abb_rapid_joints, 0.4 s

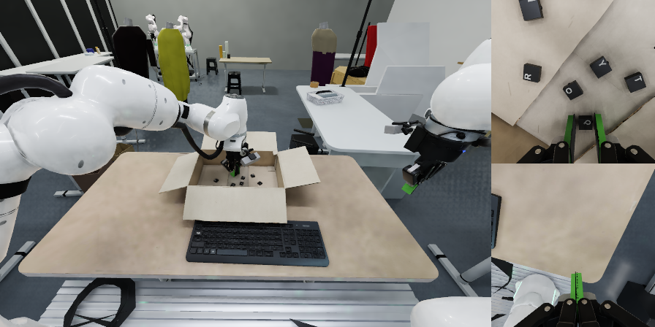R joints -1 -44 -9 -148 -6 104 -24, 314 -474 214, 0 0 -100, 34 -94 0, 0. L joints -26 38 -11 -84 9 121 102, 599 18 21, 0 0 -100, -67 74 0, 25. Camera -53 -23 574, 79 -1 -61, 0 -100 2
T_ROB_R: MoveAbsJ [-1.2,-43.9,-8.9,-148.5,-6.2,104.1,-23.8], vmax, fine, tool0;
T_ROB_R: g_MoveTo 0.0;
T_ROB_L: MoveAbsJ [-25.5,37.7,-11.0,-84.2,8.8,121.4,102.1], vmax, fine, tool0;
T_ROB_L: g_MoveTo 25.3;

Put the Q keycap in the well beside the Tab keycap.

T_ROB_R: g_MoveTo 0.4;
T_ROB_L: MoveAbsJ [-25.5,37.7,-11.0,-84.2,8.9,121.4,102.3], vmax, fine, tool0;
T_ROB_L: g_MoveTo 0.1;
